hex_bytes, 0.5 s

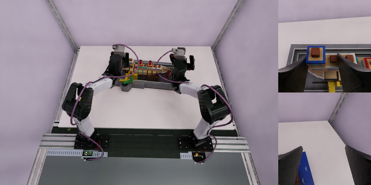R 283 721 632, 48 -3 87, 81 -36 -46, 85. L -119 750 670, 11 19 98, 99 0 -12, 54. Camera 935, -1 88 48, 100 2 0

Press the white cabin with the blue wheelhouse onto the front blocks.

80080080080080080003473B8A682B8348377F7DA1
